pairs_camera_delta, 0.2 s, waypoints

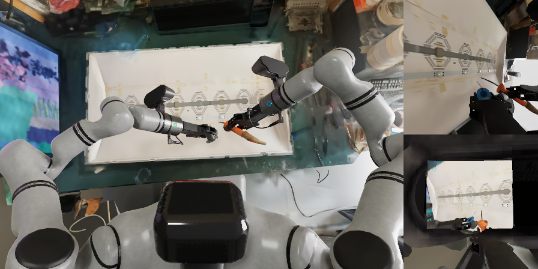R 105 -22 711, -49 35 80, 86 10 49, 32. L 21 -3 760, 67 15 73, 74 -19 -64, 44. Camera 850, -1 -12 -99

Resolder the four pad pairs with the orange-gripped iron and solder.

R: position x=+5 y=+1 z=+0 rotation rx=-0.6 ry=-0.6 rz=-0.3 grip=-32 | L: position x=+7 y=-1 z=+2 rotation rx=+0.2 ry=+0.1 rz=+0.0 grip=-44
